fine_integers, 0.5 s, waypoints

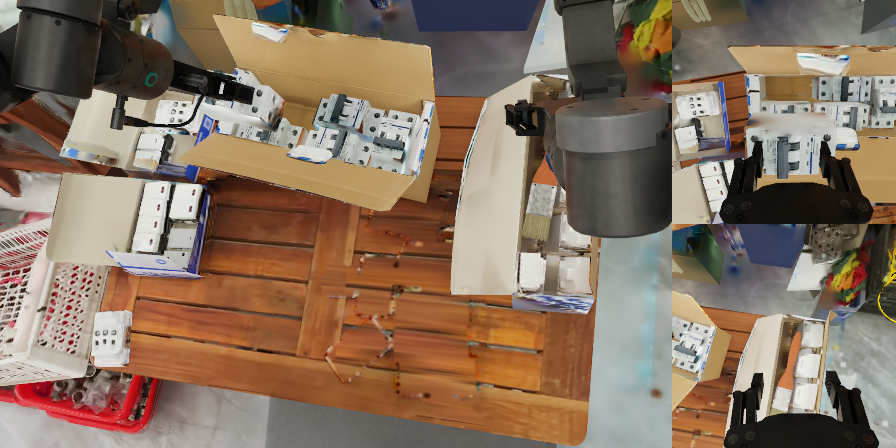R 427 -228 225, 57 5 -82, 8 -100 0, 61. L 479 133 202, 32 -9 -94, -26 -97 0, 52. Camera 126 -187 839, 28 26 -92, 6 -97 -25
42709,-22753,22478,-29677,-1243,-9395,6099,47949,13272,20198,30276,-3993,5128,5153

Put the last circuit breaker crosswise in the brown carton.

42715,-22724,22474,-29682,-1225,-9383,6029,52941,11900,16740,30541,-4112,3952,3766
